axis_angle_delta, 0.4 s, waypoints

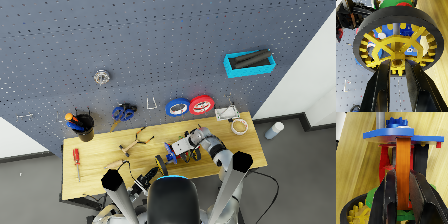R 308 -64 108, -6 44 -90, 90 41 14, 13. L 233 48 85, 69 -72 1, 10 8 -99, 16. Camera 6 17 1128, 43 -3 -90, -4 -100 1

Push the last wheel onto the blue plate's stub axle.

right position: 0.0 0.0 0.0; rotation: -0.44 0.47 0.76 0.1; gripper: 0.0
left position: 0.2 -0.3 0.0; rotation: 0.40 -0.84 -0.37 0.9; gripper: 0.0
